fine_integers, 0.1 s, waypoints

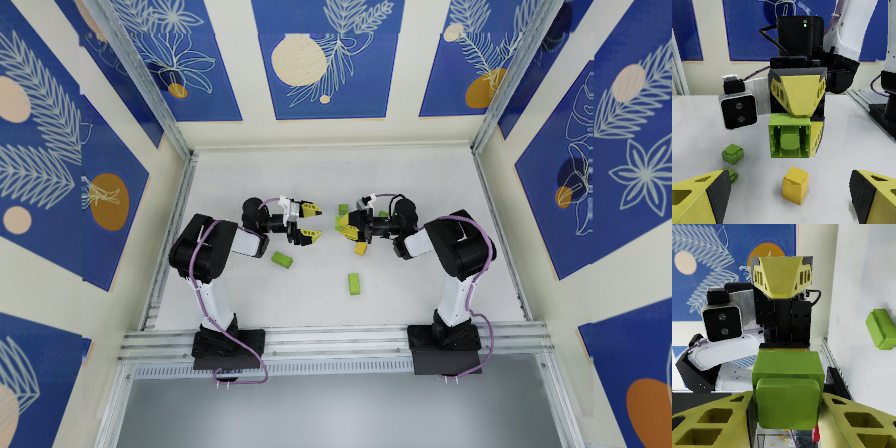R 292 -21 163, 2 100 0, -3 0 -100, 31. L 305 42 168, -1 -100 0, -100 1 0, 67. Camera -167 -5 965, 51 0 -86, -2 -100 -1
29237,-2063,16342,-15739,409,49,3107,30472,4224,16848,12064,-12102,12000,6691

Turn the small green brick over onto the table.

29237,-2063,16342,-15810,353,-8,0,30436,2724,16848,12160,-12089,12004,6584
